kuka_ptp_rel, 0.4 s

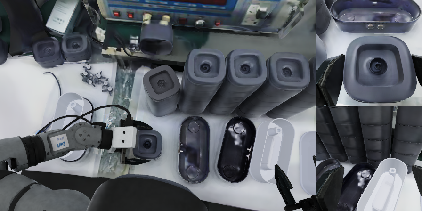R joints 16 -15 -70 -40 23 48 80, 166 -273 178, 88 39 -28, 39 -92 -6, 80. L joints -35 82 -72 -25 -41 -10 -21, 167 49 52, 10 -86 -50, -99 -12 1, 78. Camera 105 10 708, 25 4 -97, 18 -98 0

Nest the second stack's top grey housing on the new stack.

L: PTP_REL {A1 -2.11, A2 5.15, A3 1.64, A4 -6.19, A5 -3.85, A6 2.68, A7 -0.48}
L: GRIP(79.8)
